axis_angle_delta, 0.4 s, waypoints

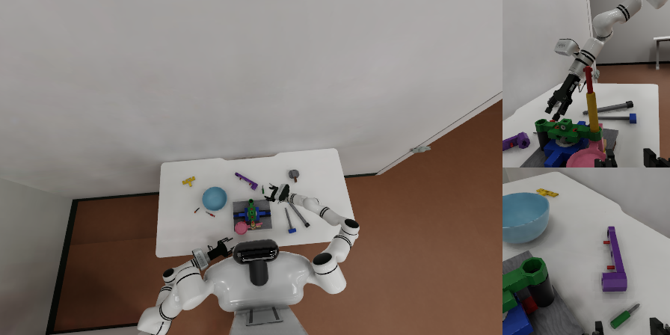R 408 -116 72, 40 57 -72, 83 -56 2, 56. L 134 120 158, 40 -86 -31, -92 -39 -11, 37. Camera 74 11 1396, 36 -2 -93, -10 -100 -1

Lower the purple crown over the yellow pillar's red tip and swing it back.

right position: 4.2 5.1 -2.8; rotation: 0.63 0.13 -0.77 2.6; gripper: 5.6
left position: 0.0 0.0 0.0; gripper: 3.8
